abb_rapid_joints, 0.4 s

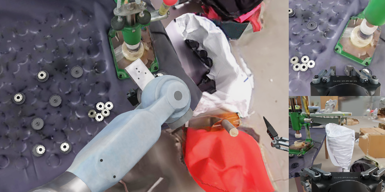R joints -99 80 34 128 9 -14 -5, 412 -210 110, 95 14 -29, 15 -99 0, 103. L joints -24 -62 74 -85 -150 0 -67, 589 105 41, 37 10 -92, 35 -94 4, 28. Camera 291 183 1215, 22 -7 -97, -31 -95 0
T_ROB_R: MoveAbsJ [-99.1,79.5,33.6,128.1,9.2,-13.9,-4.6], vmax, fine, tool0;
T_ROB_R: g_MoveTo 103.4;
T_ROB_L: MoveAbsJ [-23.7,-62.2,74.4,-85.4,-150.0,0.2,-67.1], vmax, fine, tool0;
T_ROB_L: g_MoveTo 28.3;

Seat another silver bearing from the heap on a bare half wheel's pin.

T_ROB_L: MoveAbsJ [-21.8,-51.0,69.3,-86.5,-150.6,16.4,-62.0], vmax, fine, tool0;
